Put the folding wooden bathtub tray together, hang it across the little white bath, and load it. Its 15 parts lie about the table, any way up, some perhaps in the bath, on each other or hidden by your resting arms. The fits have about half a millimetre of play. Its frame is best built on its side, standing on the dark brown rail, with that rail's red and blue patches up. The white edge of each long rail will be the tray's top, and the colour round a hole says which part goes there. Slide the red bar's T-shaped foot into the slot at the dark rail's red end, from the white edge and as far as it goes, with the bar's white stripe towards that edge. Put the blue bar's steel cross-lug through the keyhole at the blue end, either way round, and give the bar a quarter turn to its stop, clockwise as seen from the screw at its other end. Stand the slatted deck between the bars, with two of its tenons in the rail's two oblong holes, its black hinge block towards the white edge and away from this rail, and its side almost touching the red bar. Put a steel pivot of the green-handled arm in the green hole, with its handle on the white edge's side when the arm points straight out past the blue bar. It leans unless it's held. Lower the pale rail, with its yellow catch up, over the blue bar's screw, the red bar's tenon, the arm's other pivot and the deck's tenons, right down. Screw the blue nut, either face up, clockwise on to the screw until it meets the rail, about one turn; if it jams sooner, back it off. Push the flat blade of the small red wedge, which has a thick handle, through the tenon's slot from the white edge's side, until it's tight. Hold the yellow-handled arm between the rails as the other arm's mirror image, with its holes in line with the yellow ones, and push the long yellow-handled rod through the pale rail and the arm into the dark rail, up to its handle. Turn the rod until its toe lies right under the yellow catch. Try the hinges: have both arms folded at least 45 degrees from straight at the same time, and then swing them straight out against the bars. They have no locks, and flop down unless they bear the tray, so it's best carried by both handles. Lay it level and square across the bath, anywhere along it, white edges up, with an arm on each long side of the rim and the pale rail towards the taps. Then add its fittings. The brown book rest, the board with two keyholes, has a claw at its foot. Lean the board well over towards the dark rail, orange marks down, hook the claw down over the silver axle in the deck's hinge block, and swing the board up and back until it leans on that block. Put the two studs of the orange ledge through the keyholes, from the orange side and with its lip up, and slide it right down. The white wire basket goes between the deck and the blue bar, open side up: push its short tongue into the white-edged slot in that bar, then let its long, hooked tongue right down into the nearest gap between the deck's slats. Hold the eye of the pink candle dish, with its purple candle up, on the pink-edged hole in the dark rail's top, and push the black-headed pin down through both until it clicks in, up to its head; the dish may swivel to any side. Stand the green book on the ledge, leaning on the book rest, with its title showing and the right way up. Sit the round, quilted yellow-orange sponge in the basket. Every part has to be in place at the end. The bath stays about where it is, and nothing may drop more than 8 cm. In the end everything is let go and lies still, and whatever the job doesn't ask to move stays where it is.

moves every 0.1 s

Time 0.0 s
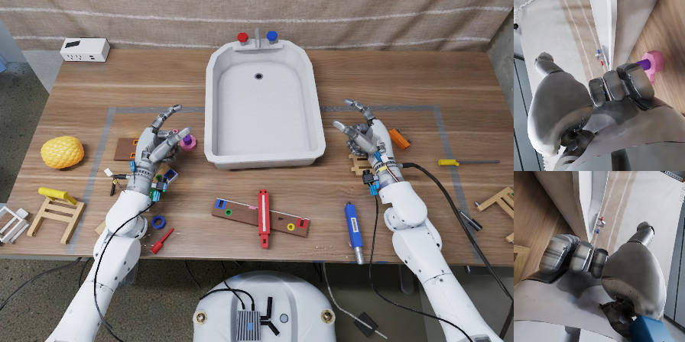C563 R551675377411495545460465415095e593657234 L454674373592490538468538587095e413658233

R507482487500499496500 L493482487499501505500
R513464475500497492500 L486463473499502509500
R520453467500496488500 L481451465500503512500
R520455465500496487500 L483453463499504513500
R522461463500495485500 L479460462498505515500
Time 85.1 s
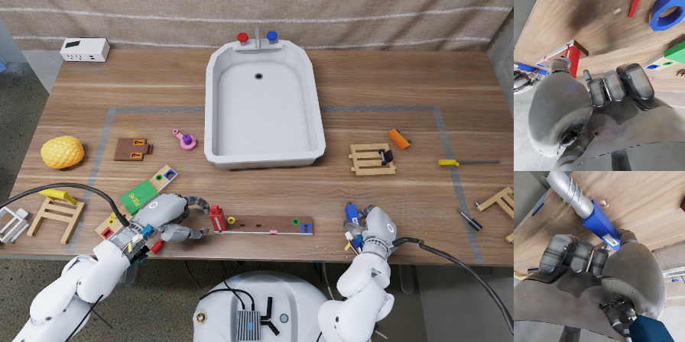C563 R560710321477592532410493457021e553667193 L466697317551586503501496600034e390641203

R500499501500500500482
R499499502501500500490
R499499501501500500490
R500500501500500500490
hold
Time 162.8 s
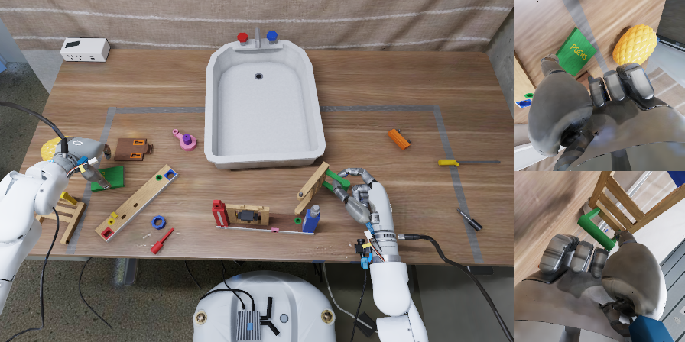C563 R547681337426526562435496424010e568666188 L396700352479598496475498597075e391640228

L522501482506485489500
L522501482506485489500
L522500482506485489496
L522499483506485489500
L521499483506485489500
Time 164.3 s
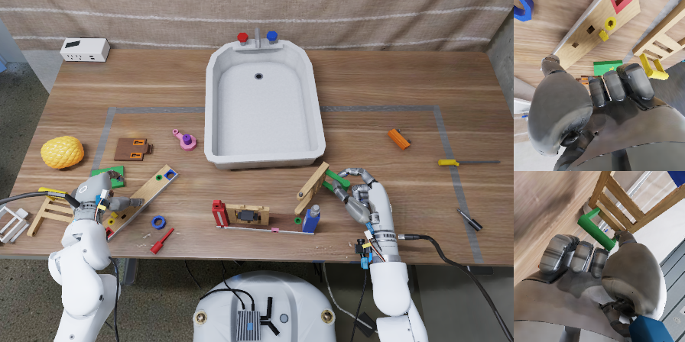C563 R547681337426526562435496424010e568666188 L416699336516597517426500568074e412660204

L508500494502495497500
L506501495501496497500
L504501498
hold
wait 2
L499510498
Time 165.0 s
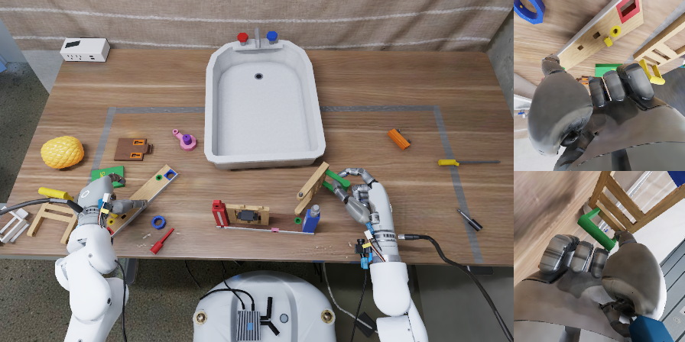C563 R547681337426526562435496424010e568666188 L418699335518596520424501565074e415662202

L498518497500501500500
L496522496
L496514497
L498511499
L500511500
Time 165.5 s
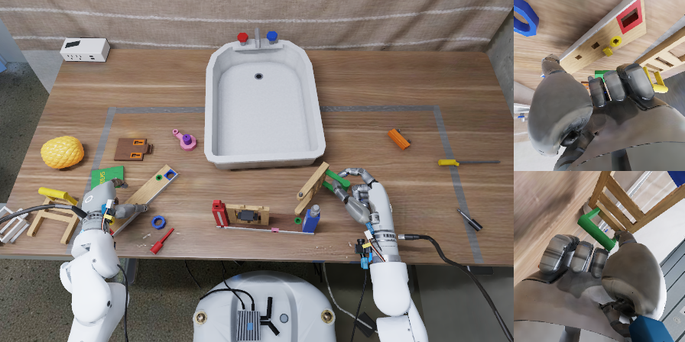C563 R547681337426526562435496424010e568666188 L417705335518596520424501565074e416662201

L500512500
L501510500
L501506500
L502506501
L501507502
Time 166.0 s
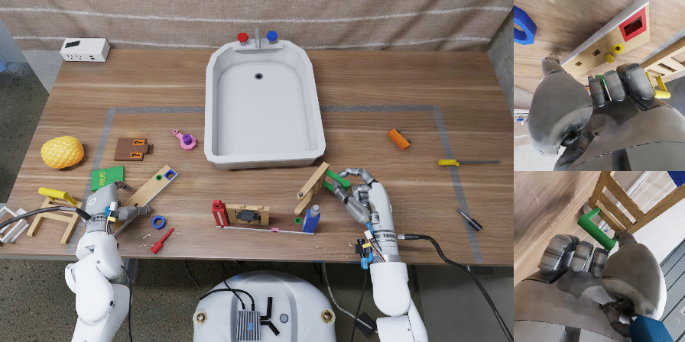C563 R547681337426526562435496424010e568666188 L417709335518596519424501565074e417663200

L501505501
L501504501
L501504501
L501503501
hold
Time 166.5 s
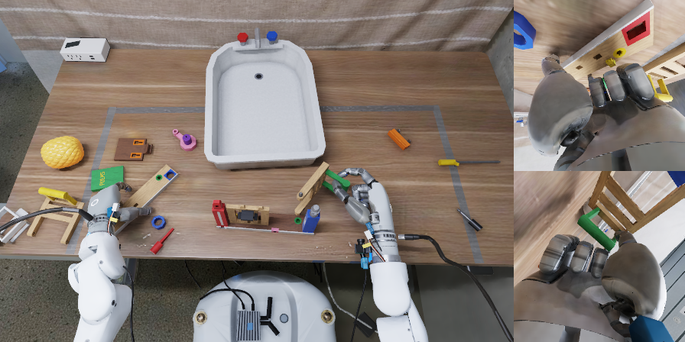C563 R547681337426526562435496424010e568666188 L417711335518596519424501565074e418663201

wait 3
L501501501
L501500501
L501500501500501500460
L500500501501500500460
L499501500500500500460
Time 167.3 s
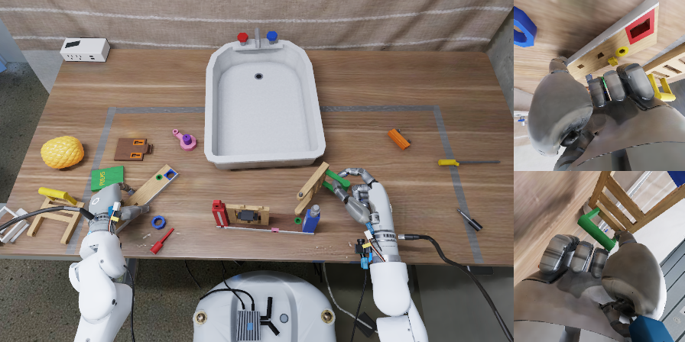C563 R547681337426526562435496424010e568666188 L418711336518596520425501566045e418663201

L499501499500500500460
L499501498499500500460
L499501499499500500460
hold
hold
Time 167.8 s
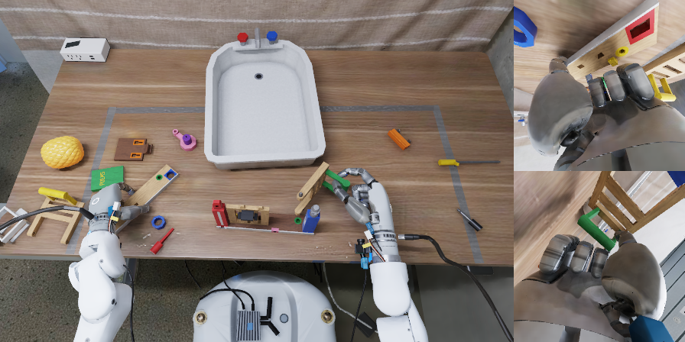C563 R547681337426526562435496424010e568666188 L418711336519596519425501566045e417663201

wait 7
L503484497
L506466496500502500490
L523452498502508500490
L535448498503511501490
L544450497502513501490
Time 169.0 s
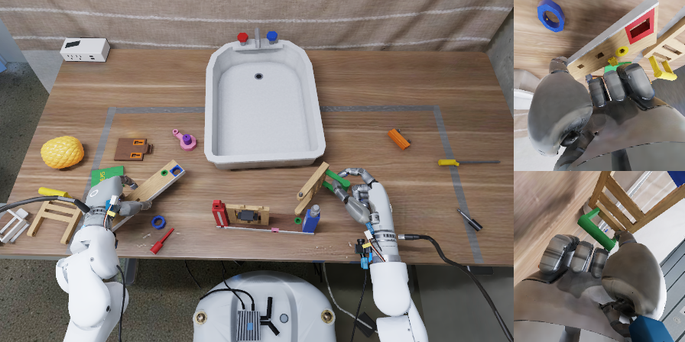C563 R547681337426526562435496424010e568666188 L424697333520597517430502571045e413661201

L547452496502514500490
L549452497502515500490
L549453498503516500490
L552456498503517500490
L553459497502517500490
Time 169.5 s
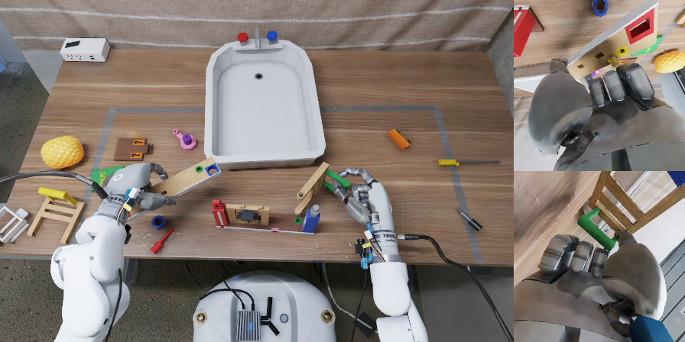C563 R547681337426526562435496424010e568666188 L450675328524597510452502588045e407658207

L548467497502514500490
L541473498503512500490
L537478497502512500490
L527483498502509500490
L528484499502509500490
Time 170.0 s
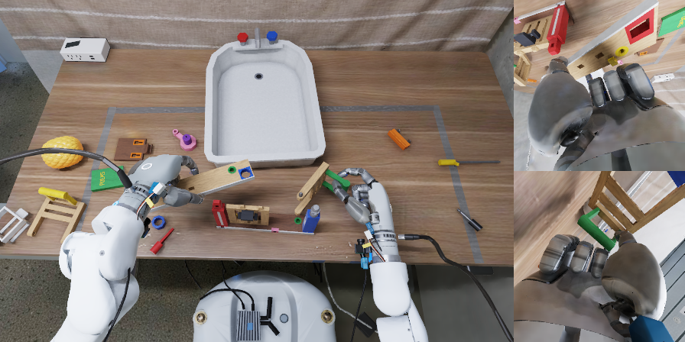C563 R547681337426526562435496424010e568666188 L467666326526596507469502595045e406657216

L534486497501510500490
L539484497502512500490
L529486498502509500490e496495518
L530489498502509500490e496494518
L535491497502511500490
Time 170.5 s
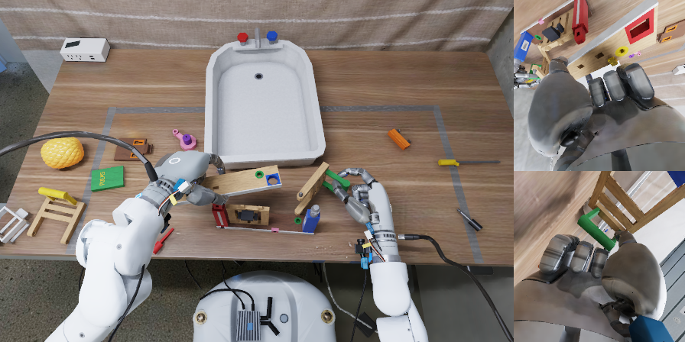C563 R547681337426526562435496424010e568666188 L480662324526596504482501598045e406656224

L540492496501513500490
L529494498501509500490
L524495498502507500490
L523498498501507500490e499496512
L522498498501507500490e498495513
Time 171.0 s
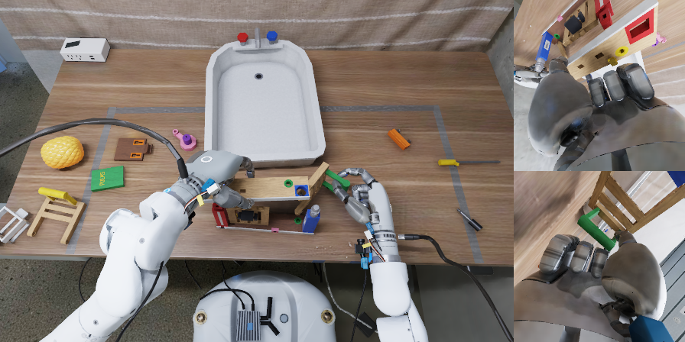C563 R547681337426526562435496424010e568666188 L494661321527596499498501600045e408656231

L517497500502505500490
L514497499501505500490
L512498499501504500490
L510497500501503500490
L510497499501503499490
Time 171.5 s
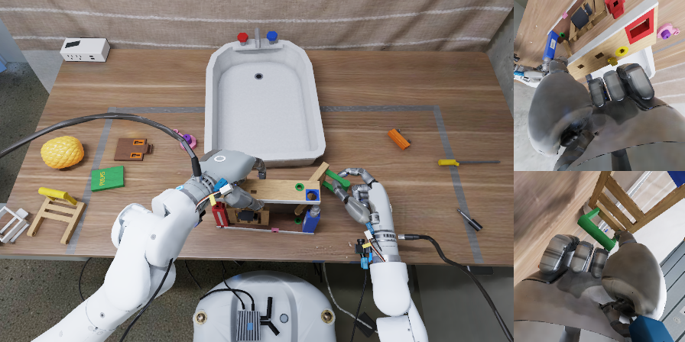C563 R547681337426526562435496424010e568666188 L500662321526597498504501600045e409655234

L510497499501503499490e497496506
L510497499501503500490e497495507
L507497500
L504497500
L502497500
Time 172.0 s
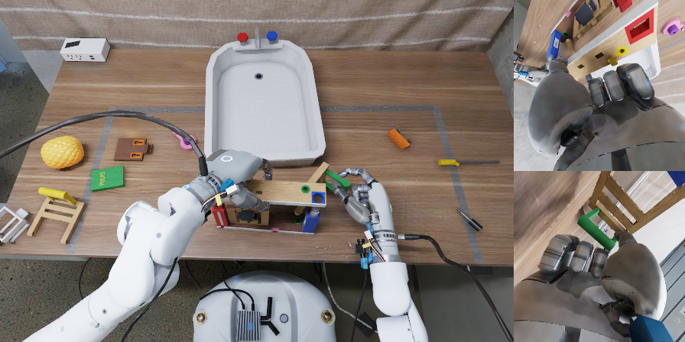C563 R547681337426526562435496424010e568666188 L503662320526597498507501600045e409654237

L502497500
L502497500
L502497500
L502497501
L502497501
L501497500
L501498500
L501498500
L501498500
L502498500
L502498500
L501498500
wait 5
R501502497501499502493
R501503494501498503493
R502505495
R503505496
R503505495500499501493
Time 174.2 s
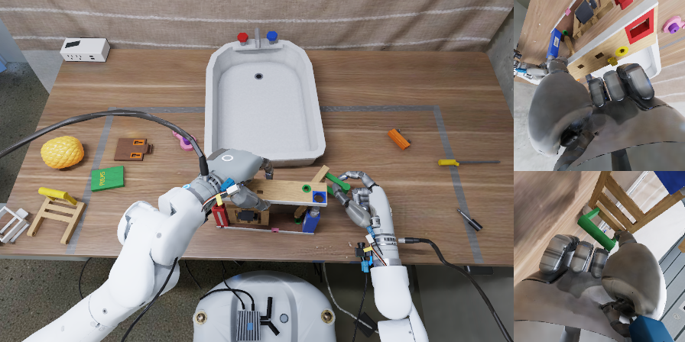C563 R547682335424523561436495423010e568665187 L503661320526597498508500600045e409654237

R503505496
R502506497
R502505497
R502504498
R502502499
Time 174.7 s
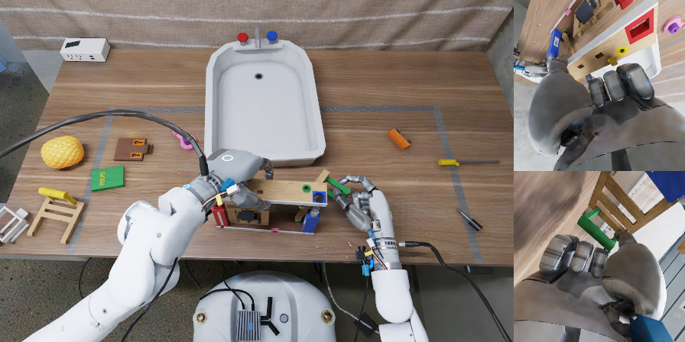C563 R547684334424522561437495423010e569665187 L503661320526597498508500600045e409654237

hold
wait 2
R502500501
R501501502500499501493
R501501502
R500501502
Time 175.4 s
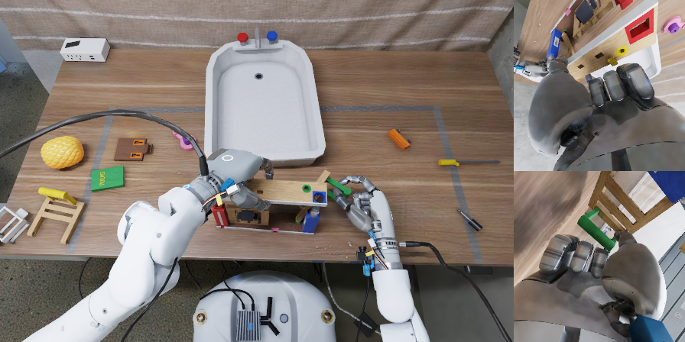C563 R548685334423522560437494422010e569665187 L503661320526597498508500600045e409654237

hold
R499500501
R499500501
R499500501
R499500501
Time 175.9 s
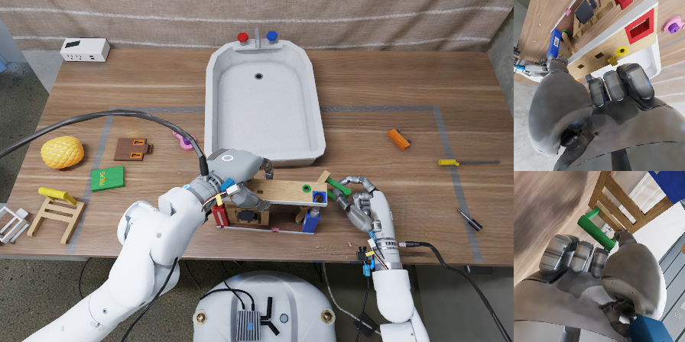C563 R548686334423522560437494422010e569665188 L503661320526597498508500600045e409654237

R499500501
R499500501
R499500501
R500500501
hold
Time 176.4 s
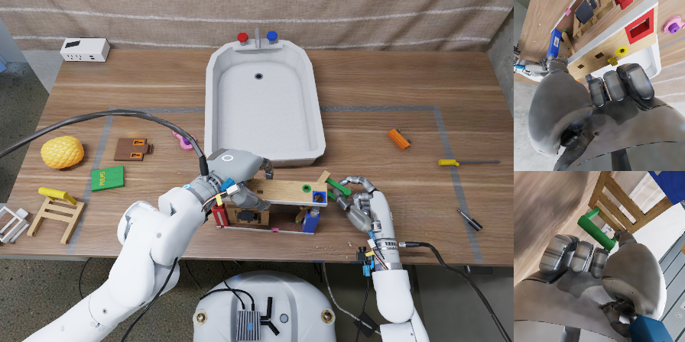C563 R548686334423522560437494422010e569665188 L503661320526597498508500600045e409654237

R500501501
R499501502
R499502501
R499502501
hold
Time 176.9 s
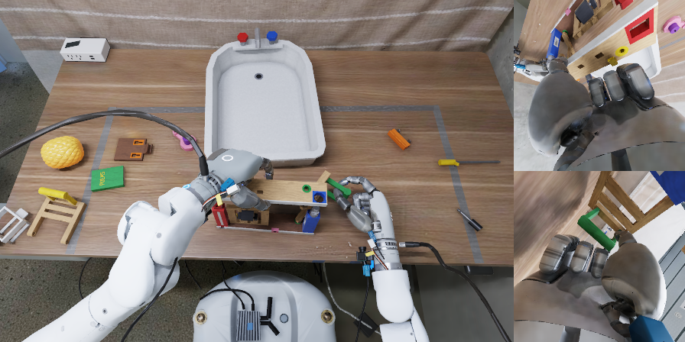C563 R548686334423522560437494422010e569665188 L503661320526597498508500600045e409654237

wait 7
R500501500
R500503500
R500504499
R499505499
R499503500
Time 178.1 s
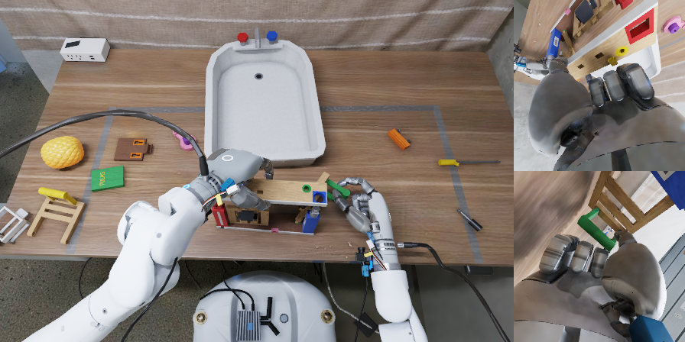C563 R548688334423522560437494422010e569666189 L503661320526597498508500600045e409654237

hold
hold
hold
L500506499
L501511499500501500490
L500512497
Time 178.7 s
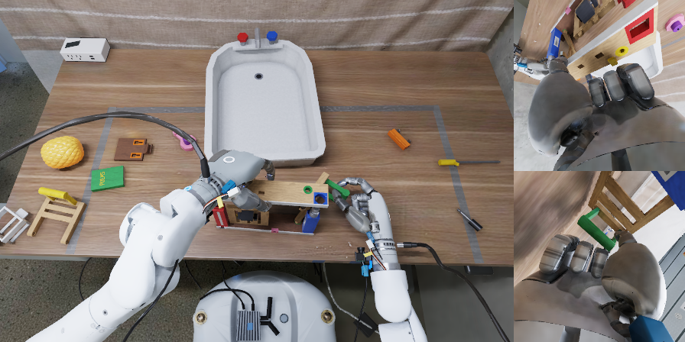C563 R548688334423522560437494422010e569666189 L504662320527596498509499600045e409654235

L498511498
L499510499
L499511499
L499510499
L499510499
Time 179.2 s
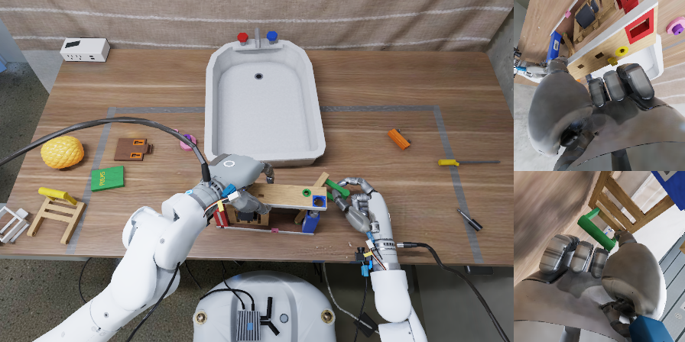C563 R548688334423522560437494422010e569666189 L503665320526596499508499600045e408655233

L499511499
L499509498
L499506498
L500504499
L500503499
L500503499
L499503500
L499503500
L499502500
L499502500
L499502499
L499502499
L499503500
L499503500
L499502500
L499502500
L499502500
L499502499
L499503499
L499502500
L500502500
hold
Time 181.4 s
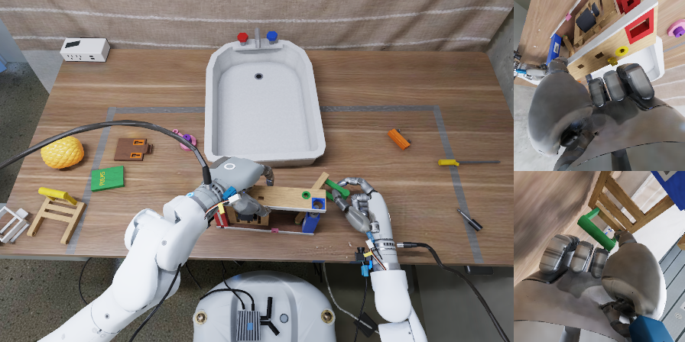C563 R548688334423522560437494422010e569666189 L503668319526596498509500600045e408655232

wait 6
L499502500
L499503500
L499505500
L499507499
L499507499
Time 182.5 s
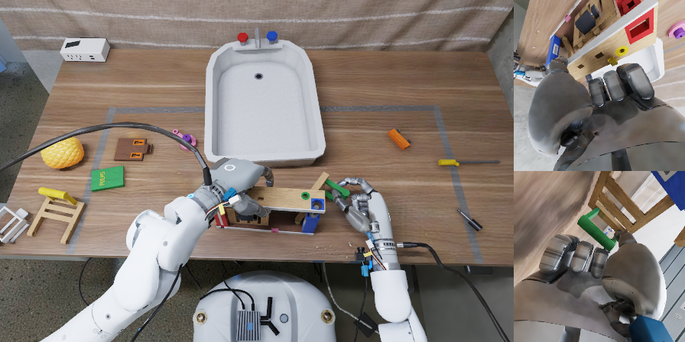C563 R548688334423522560437494422010e569666189 L503670320526596498508500600045e408655231

L500507499
L500507499
L500508498
L500506498
L500503498
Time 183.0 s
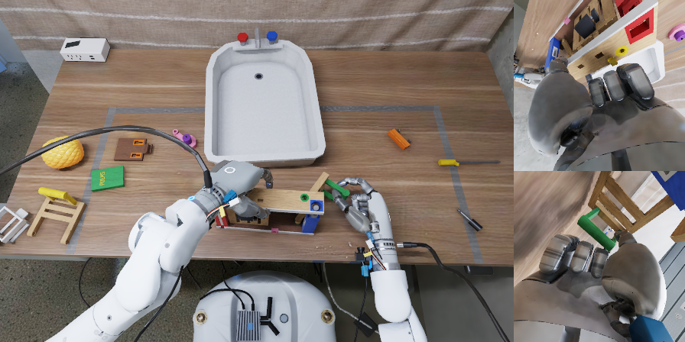C563 R548688334423522560437494422010e569666189 L503672320526597498508500600045e408656230

hold
hold
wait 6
L500501500500501500490
L500502500
L499503501
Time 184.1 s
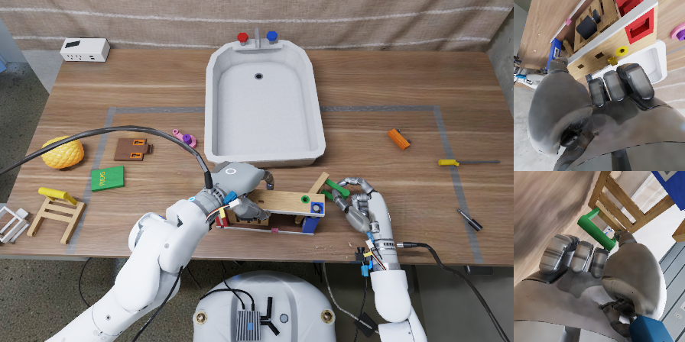C563 R548688334423522560437494422010e569666189 L503672319526596498510500600045e408655230

L500504501
L500505500
L500505500
L499506500
L499507499
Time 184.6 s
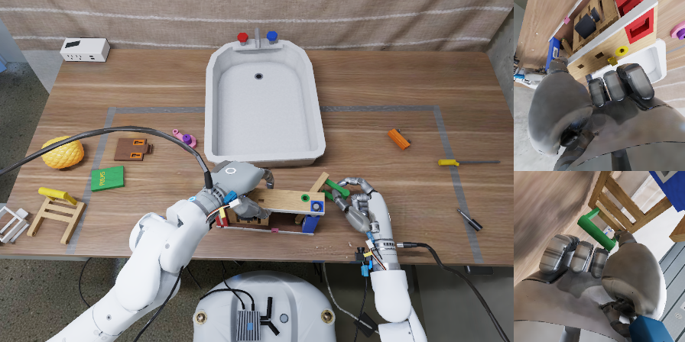C563 R548688334423522560437494422010e569666189 L504673320527596499509499600045e408656230

L499508499
L499508498
L500500500500500500490
L500500500
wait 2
L499499500499500501490
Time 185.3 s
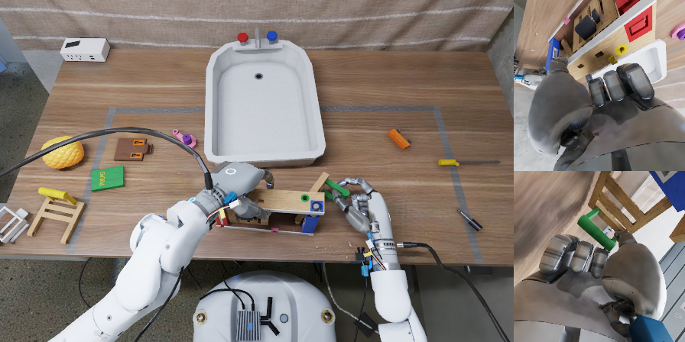C563 R548688334423522560437494422010e569666189 L503673320526596499509499600045e408656230

L499497500498500503490
L499496500498500503490
L501495500499501503490
L501496501
L501497501
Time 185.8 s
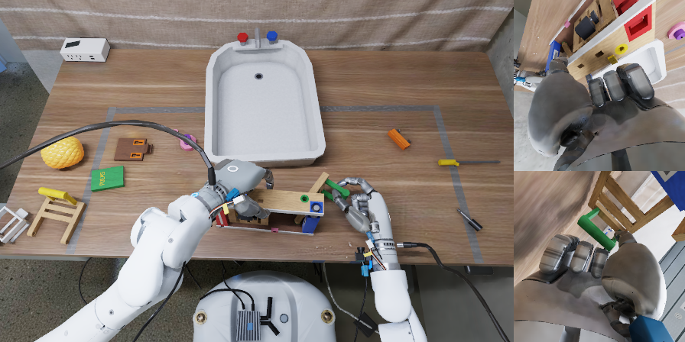C563 R548688334423522560437494422010e569666189 L503672320522597496510501599045e408655233

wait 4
L500500501
L500501500
L500502500
L500503500
L500504499
L499505499
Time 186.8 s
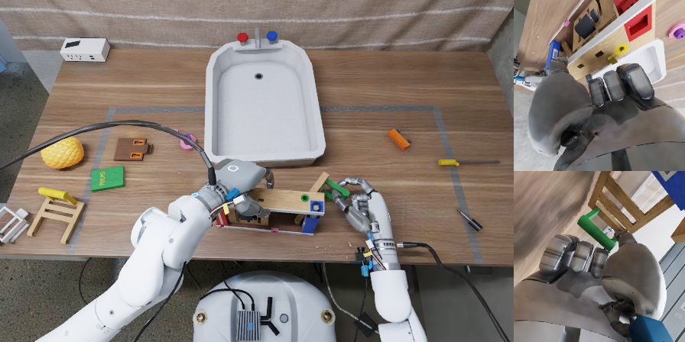C563 R548688334423522560437494422010e569666189 L503672320522597497510501599045e408655233

L499504500
L499504500
L499502500
L500502500
L500502499
L499502499
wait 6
L500502500
L500503500
L500504500
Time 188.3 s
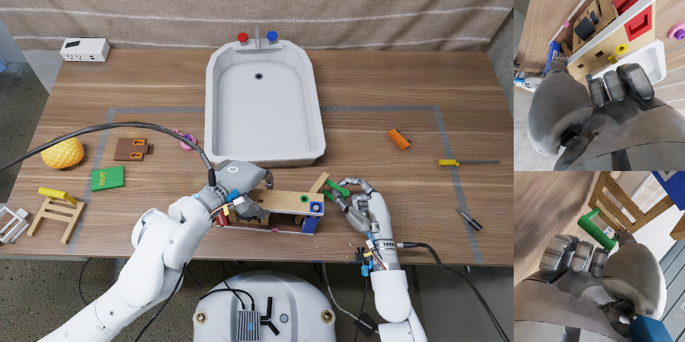C563 R548688334423522560437494422010e569666189 L503674320522597497510501599045e408655232

L500505500
L500505500
L501505500
L501505499
L500504500
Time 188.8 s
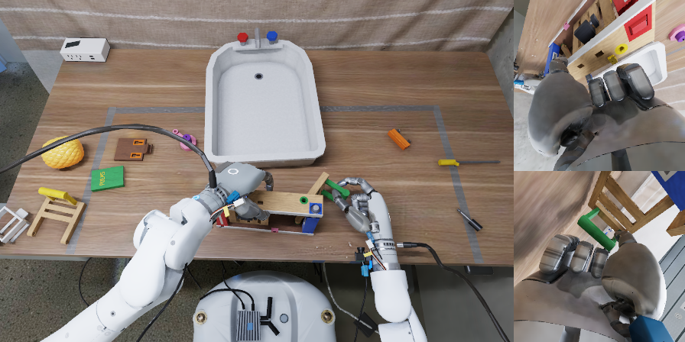C563 R548688334423522560437494422010e569666189 L503675320522597497510501599045e408655232

L500504500
L500504500
L500503500
hold
hold
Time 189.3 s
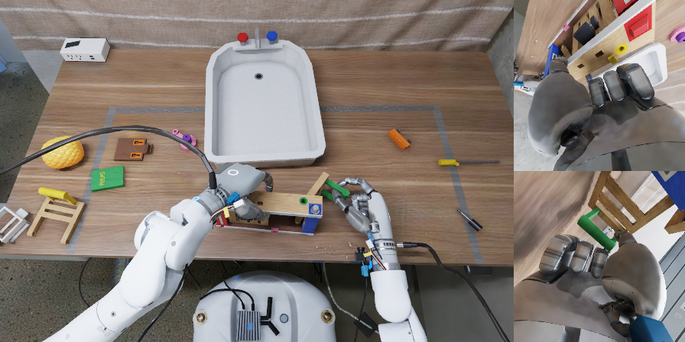C563 R548688334423522560437494422010e569666189 L503677320522597497510501599045e408655231

hold
hold
hold
R500499500501500499493
R499499500
R499499500
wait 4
L500501500
L500502500
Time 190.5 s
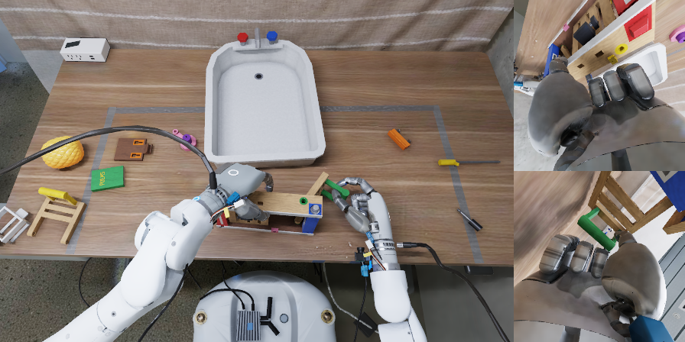C563 R547688334423522560437495422010e569666189 L503677320522597497510501599045e408655231

L500503500
L500503499
L500503499
L500504499
L500504500
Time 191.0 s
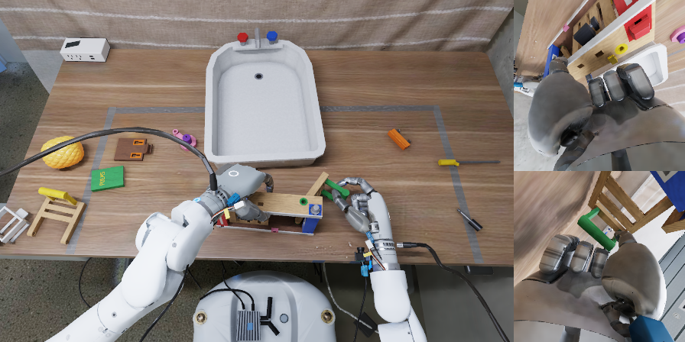C563 R547688334424522561437495422010e569666189 L503678320522597497510501599045e408656230

L500505500
L500504499
L500500500
hold
hold
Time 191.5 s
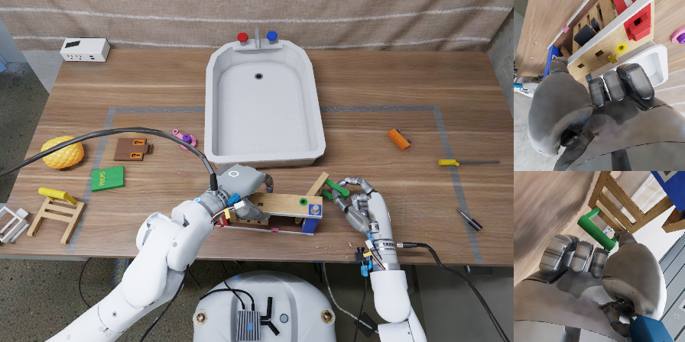C563 R547688334424522561437495422010e569666189 L503678320522597497510501599045e408656231

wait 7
R501500500
hold
L500500500
R501500500
R501500500
R501500501
hold
hold
R502501500 L499500500
R502501500
R503501501 L498500500
R503501501 L498500500
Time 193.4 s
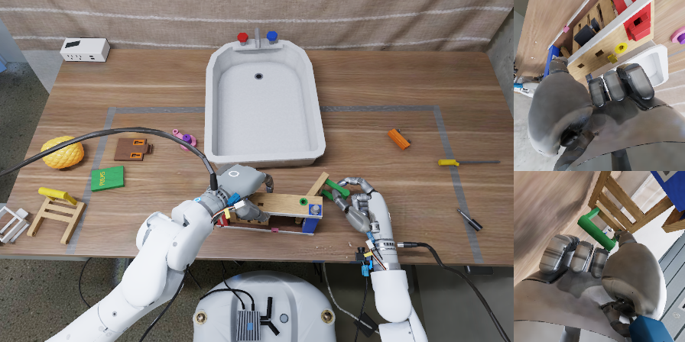C563 R548688334423522560438495422010e570666189 L503678320522597497510501599045e408656231

R503501501
R503501501
R503501501
R503501501
R503501500
R502501500
R502501500
R502501500
R502501500
R502501500
R502501500
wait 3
L500501500
L500502500501500501490
L500503500
L500504499500500502490
L500504499
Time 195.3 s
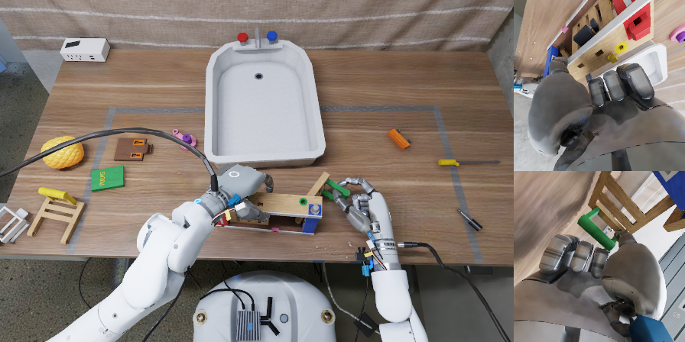C563 R548688334423522560438495422010e570666189 L503678320521598498510500599045e408655230

L499505499499500502490
L499505499
L499506499
L499506499
L499506498
L499506498
L499506499
L499506499
L499506498
L499506498
L499506498
L499506498
L499506498
R500500500500500499514 L499506498
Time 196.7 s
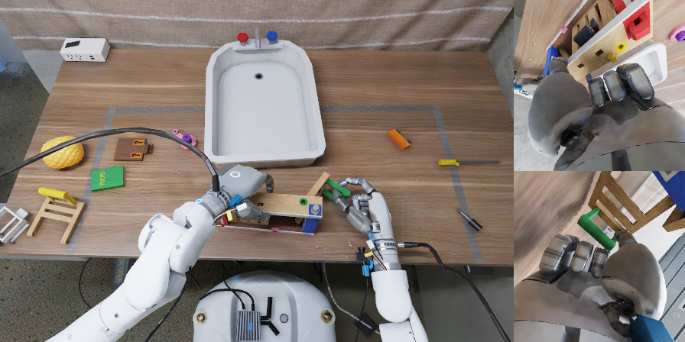C563 R548688334423522560437495422010e570666189 L503679320520598498510499599045e408655231

R500500500500500499507 L499506498
L499506498
R498499500 L499505498
R498499500 L499505499
R498499500 L499505499
R498499500500500500513 L499505498
R499499500500500500513 L499505498
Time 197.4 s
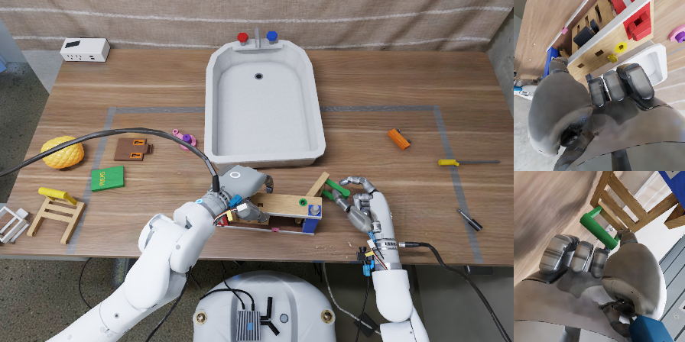C563 R549689334424523561437496423019e570666189 L503679320520598498510500599045e408655231

R498499499500499500506 L499504499
R497500499 L499503499
R497500499 L499503499
R497500499 L500503499
R497500499 L500502499
R497500499 L500502499
R497500499 L500502499
R498500499 L500502499
L500502500
R498500500 L500502500
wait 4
